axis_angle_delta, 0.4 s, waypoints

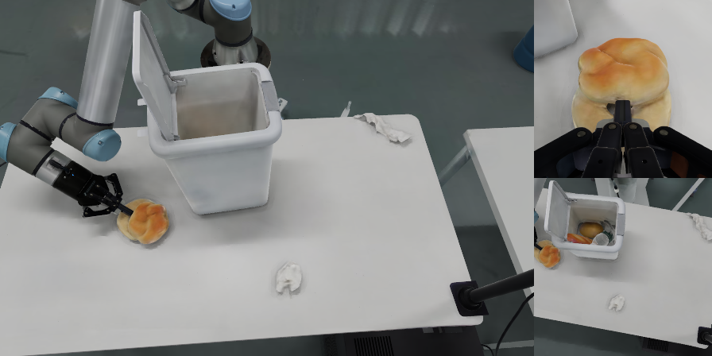R 631 19 40, -3 82 -57, 100 3 0, 0. Camera 797 476 864, -43 -19 -88, -42 91 1

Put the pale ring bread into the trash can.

position: 0.0 -0.5 -0.2; rotation: -0.48 -0.59 -0.65 0.1; gripper: 0.0
